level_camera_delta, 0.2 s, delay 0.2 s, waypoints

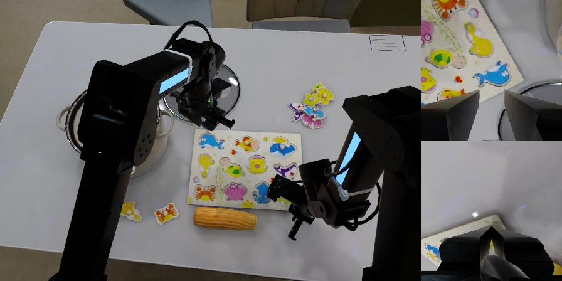R 173 827 241, -10 95 29, -55 19 -82, 0. L -58 733 418, 2 100 -4, -81 5 58, 28. Camera 850, -5 89 46, 100 6 0

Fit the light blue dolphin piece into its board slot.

R504506487495500498500 L392441511505560497501
